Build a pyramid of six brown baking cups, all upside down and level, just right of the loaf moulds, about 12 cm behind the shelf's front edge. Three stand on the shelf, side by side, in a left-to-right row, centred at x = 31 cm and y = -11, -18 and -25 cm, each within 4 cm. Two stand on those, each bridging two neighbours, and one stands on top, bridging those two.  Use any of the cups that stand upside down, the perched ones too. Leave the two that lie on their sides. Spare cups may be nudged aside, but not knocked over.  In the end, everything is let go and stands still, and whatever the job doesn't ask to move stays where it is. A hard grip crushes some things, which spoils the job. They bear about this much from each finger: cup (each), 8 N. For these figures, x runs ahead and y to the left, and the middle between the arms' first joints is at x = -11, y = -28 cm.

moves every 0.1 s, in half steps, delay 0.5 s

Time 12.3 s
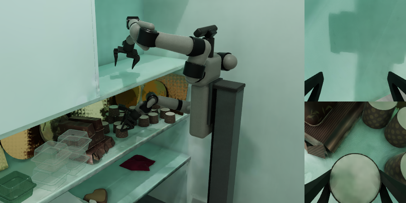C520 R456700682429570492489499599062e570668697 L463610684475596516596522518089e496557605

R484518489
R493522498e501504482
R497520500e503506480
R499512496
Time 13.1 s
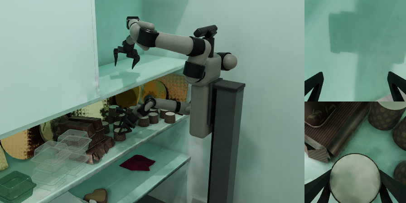C520 R453703678429570491488500599062e568668694 L463610684475596516596522518089e496557605

R496500505
hold
hold
hold
R500502500500500500514
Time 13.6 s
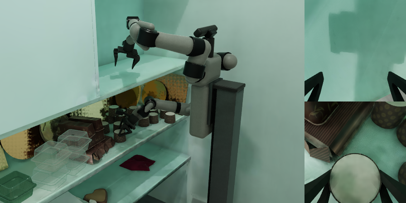C520 R453705677429570491488500599062e568668693 L463610684475596516596522518089e496557605

R501502502500500500514
R514492502500500500508
R524482502
R545472506500502497500
R560470510501502494500
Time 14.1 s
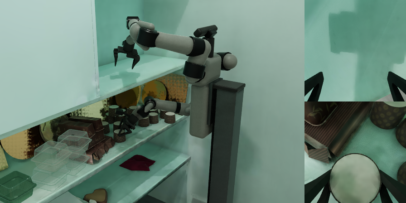C520 R453705678429570491488500599064e568668693 L463610684475596516596522518089e496557605

R552468519499504498500
R540474533498508501500e535510496
R522482553498510501500e525508496
R508488571500514503500
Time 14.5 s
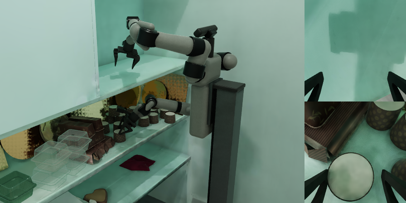C520 R455701680428569493489499599074e570669693 L463610684475596516596522518089e496557605

R487490577501514504500
R474490569500510507500
R456498555499504508500
R444504542499500508500
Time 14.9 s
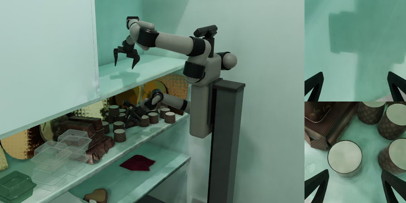C520 R463694685428569495493500600074e577670694 L463610684475596516596522518089e496557605

R457510520
R473512508
R485508496
R495502496
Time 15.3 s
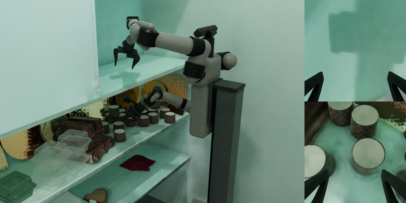C520 R461694701426567502502499600074e577670696 L463610684475596516596522518089e496557605

R496494498
R497494500
R499494498
R499494498
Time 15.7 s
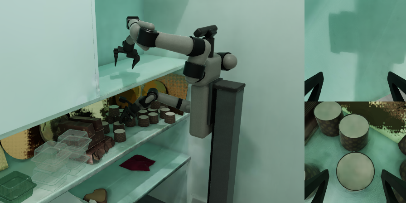C520 R454696706424565502502499600074e572669698 L463610684475596516596522518089e496557605

hold
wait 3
R493500500
R486502501
R482512503
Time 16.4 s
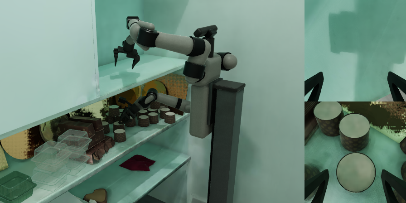C520 R453697706424565502502500600074e571669698 L463610684475596516596522518089e496557605

R485524504
R492534503
R497536502
R500528503
R503524500
R502514499
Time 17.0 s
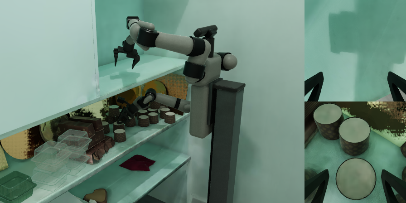C520 R450698706424565501502500600074e570668698 L463610684475596516596522518089e496557605

R503510500
R501506502
R501506502
R502506503
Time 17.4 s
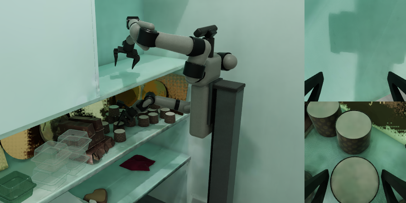C520 R449703706423564501501500600074e569668697 L463610684475596516596522518089e496557605

R502508503
R503506500
hold
hold
hold
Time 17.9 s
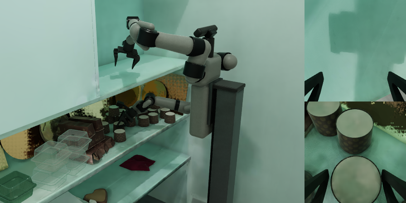C520 R449703706424564501501500600074e569668697 L463610684475596516596522518089e496557605

hold
R500500500500500500485
R500500500500500500485
R500500500500500500493
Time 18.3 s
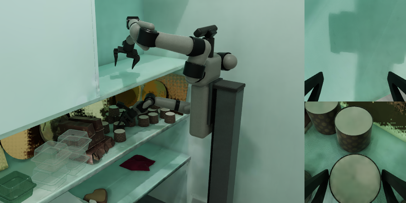C520 R450704706424565501502500600074e569668697 L463610684475596516596522518089e496557605

hold
R504486499
R509474498500496500500
R520468487500492500500
R532474479502488499500
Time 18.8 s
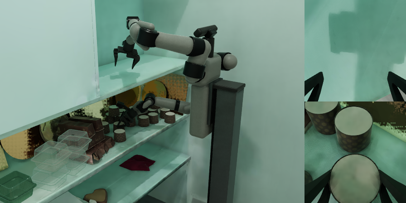C520 R450704706424565501502500600061e569668697 L463610684475596516596522518089e496557605

R544486462499484498500
R555498457499482498500
R548510461499486496500
R537514470499492496500
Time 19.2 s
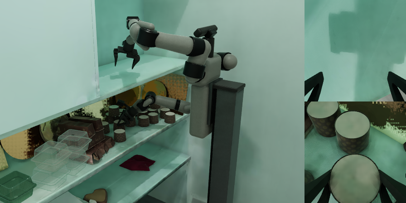C520 R451701707423564501501500600061e571669698 L463610684475596516596522518089e496557605

R518506484
R506498488
R501498494
R501498494
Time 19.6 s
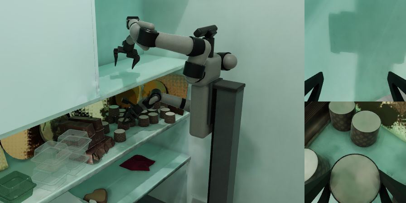C520 R459697701423564494492499600061e578670701 L463610684475596516596522518089e496557605

R502500496
hold
hold
hold
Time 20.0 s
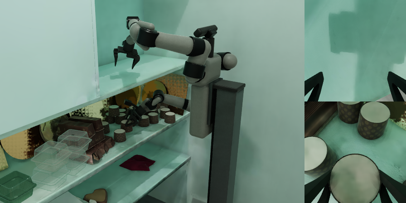C520 R462699699424565492489499599061e581670701 L463610684475596516596522518089e496557605

R504504489
R510512480
R512520479
R509526488
R503522498
R501522502
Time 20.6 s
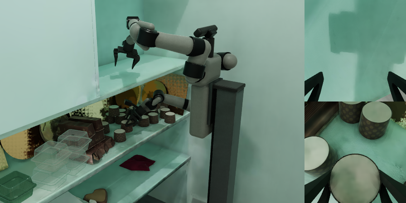C520 R462699698424565492489500599061e581670701 L463610684475596516596522518089e496557605

R500514503
R500508503
R499504506
R499504506
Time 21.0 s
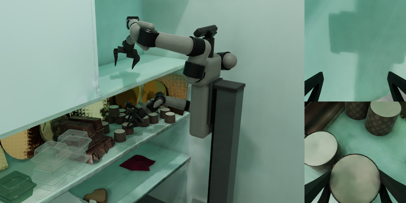C520 R464701694424565491489501599061e583671699 L463610684475596516596522518089e496557605

R499504506
R499504506
hold
hold
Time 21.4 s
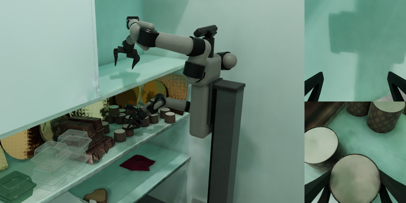C520 R464703694425565491489501599061e583671699 L463610684475596516596522518089e496557605

hold
hold
R500500500500500500514
R502500499500500500514
R513490500498498501509
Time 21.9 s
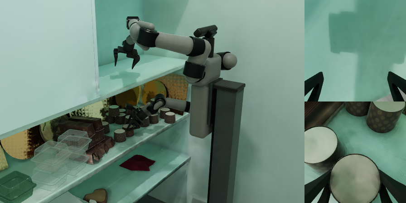C520 R464704694424565491489500599061e583671699 L463610684475596516596522518089e496557605

R525482504500496503500
R557464510499492506500
R584454515498488507500
R591466535497488502500
R588480547499488498500
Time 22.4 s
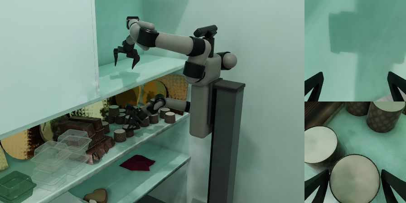C520 R464704694424565491489500599074e585671699 L463610684475596516596522518089e496557605

R576490565500486497500
R566498575501484494500e566452575
R545502591503482490500e536444588
R527498597504480489500
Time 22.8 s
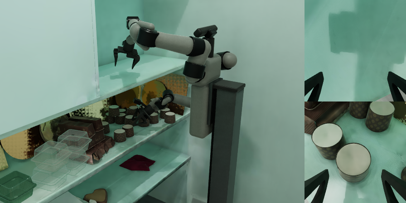C520 R475695697421560486483500599075e596670705 L463610684475596516596522518089e496557605

R503494595507482490500
R493502578505484486500
R488506544501490492500
R486506521e482478526
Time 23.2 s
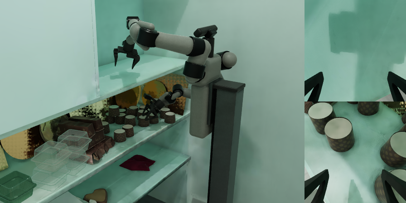C520 R490695712425563479474501596075e610663716 L463610684475596516596522518089e496557605

R493506500e492486516
hold
R496494501
R496496498
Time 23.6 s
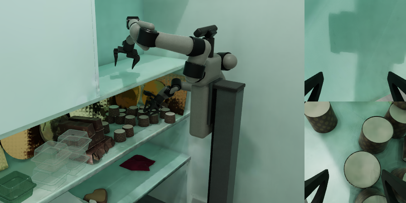C520 R492695730433570473463500593075e609654729 L463610684475596516596522518089e496557605

R498496497
hold
hold
hold
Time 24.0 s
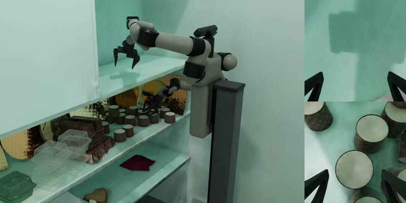C520 R491697731434570473462500593075e608652732 L463610684475596516596522518089e496557605

hold
hold
R496512498500500500494
R491524494500500500494
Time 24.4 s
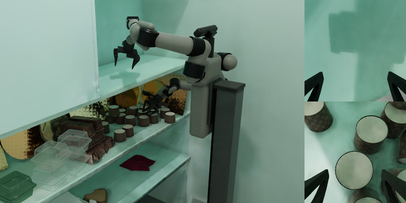C520 R490696731434570473462501593075e608652732 L463610684475596516596522518089e496557605

R489534496
R485534496
R487526500
R491518502
R495506504
R498502504
hold
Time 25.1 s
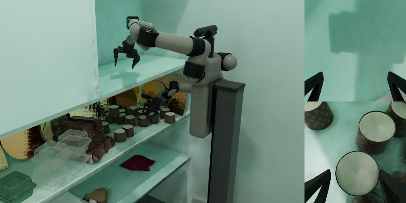C520 R489701729434570472462502592069e606653731 L463610684475596516596522518089e496557605

hold
R498500501503500500491
R500500503503500500491
R500500500500500500495
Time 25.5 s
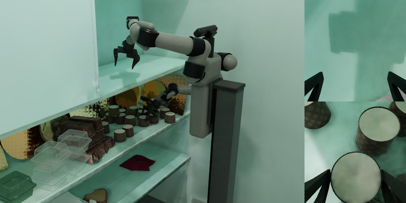C520 R488705729434570472462502592069e605654730 L463610684475596516596522518089e496557605

hold
R500488493500502500500
R499476486500504500500
R497462470500510500500
R498460457499514498500
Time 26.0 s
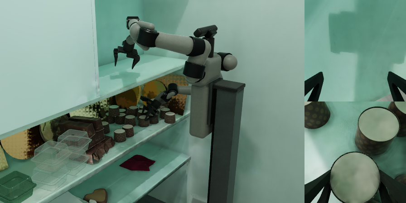C520 R488705729434570472462501593062e605654730 L463610684475596516596522518089e496557605

R489474441497516500500
R480490443497520500500
R467504442497524500500e458536454
R455504446497526500500e448538447
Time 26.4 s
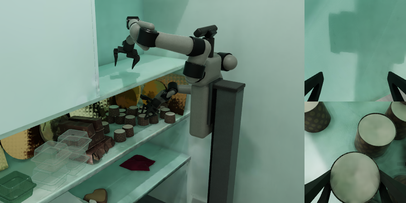C520 R487701728433570476465499594061e604655730 L463610684475596516596522518089e496557605

R461506464497518500500
R471500482498512501500
R489506496
R501510494
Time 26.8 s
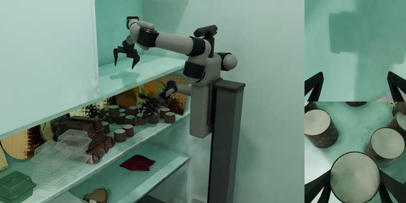C520 R484697718430570485477499597061e600660724 L463610684475596516596522518089e496557605

R505508496
R506508498
R506508498
R504506499
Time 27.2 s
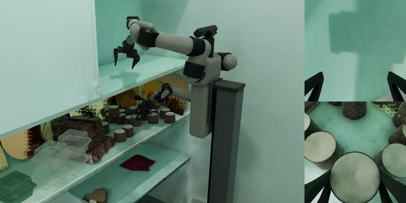C520 R476696712428569492488499599061e593665716 L463610684475596516596522518089e496557605

R504506499
R503504500
hold
hold
hold
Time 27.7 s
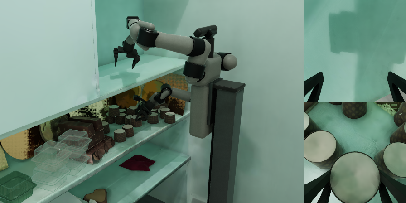C520 R476697712428569492489500599061e592666716 L463610684475596516596522518089e496557605

R499512498
R498522497
R496526495
R495524496
R496518498
R498514497
R495504496
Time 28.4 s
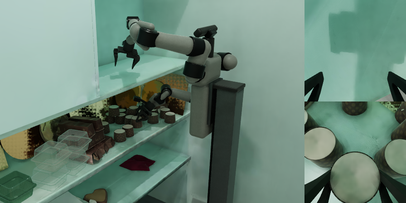C520 R477699712430571493489500599061e593666715 L463610684475596516596522518089e496557605

hold
hold
hold
hold
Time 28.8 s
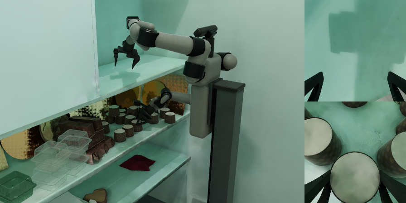C520 R477704711430571493489499599061e593666714 L463610684475596516596522518089e496557605

R499500498498498501514
R502500499498498501514
R512492503498498501508
R523484508
R539474516500496503500
